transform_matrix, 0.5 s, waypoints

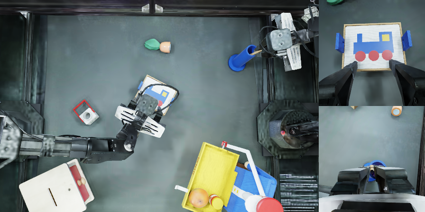R 230 -319 160, 1 51 -86, 97 20 13, 5. L 83 7 61, 63 -32 -71, -45 -89 0, 54. Camera -7 3 835, 11 -4 -99, -1 -100 4
right matrix: -0.241 0.971 0.011 0.230 0.836 0.201 0.510 -0.319 0.493 0.132 -0.860 0.160; gripper: 0.005
left matrix: 0.634 -0.451 0.628 0.083 -0.321 -0.893 -0.316 0.007 0.703 -0.001 -0.711 0.061; gripper: 0.054

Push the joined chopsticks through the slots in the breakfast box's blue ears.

right matrix: -0.173 0.980 -0.099 0.246 0.850 0.199 0.487 -0.316 0.497 0.000 -0.868 0.216; gripper: 0.000
left matrix: 0.225 -0.618 0.753 0.080 -0.365 -0.770 -0.523 0.025 0.903 -0.157 -0.399 0.105
